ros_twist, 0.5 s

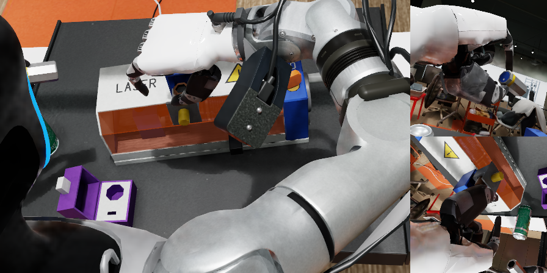R 309 -5 205, 5 40 -92, 11 91 40, 32, tips 11 81 183, 0 128 183, -11 83 117, -28 85 117, -46 87 119. L 300 152 264, 56 -77 -32, -36 12 -92, 23, tips 6 -83 183, -4 -124 180, -16 -83 118, -33 -83 117, -51 -87 118. Camera -117 -199 740, 55 19 -81, 11 -98 -16

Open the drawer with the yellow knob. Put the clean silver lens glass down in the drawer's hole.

right_twist: {linear: {x: -0.001, y: 0.019, z: 0.044}, angular: {x: 0.44, y: 0.49, z: -0.24}}
right_gripper: {position: 0.038}
right_thumb: {thumb_x: 0.000, thumb_y: 0.000, thumb_z: 0.000}
right_index: {index_x: 0.000, index_y: 0.000, index_z: 0.000}
right_middle: {middle_x: 0.000, middle_y: 0.000, middle_z: 0.000}
right_ring: {ring_x: 0.000, ring_y: 0.000, ring_z: 0.000}
right_little: {little_x: 0.000, little_y: 0.000, little_z: 0.000}
left_twist: {linear: {x: 0.000, y: 0.000, z: 0.000}, angular: {x: 0.00, y: 0.00, z: 0.00}}
left_gripper: {position: 0.000}
left_thumb: {thumb_x: 0.000, thumb_y: 0.000, thumb_z: 0.000}
left_index: {index_x: 0.000, index_y: 0.000, index_z: 0.000}
left_middle: {middle_x: 0.000, middle_y: 0.000, middle_z: 0.000}
left_ring: {ring_x: 0.000, ring_y: 0.000, ring_z: 0.000}
left_little: {little_x: 0.000, little_y: 0.000, little_z: 0.000}
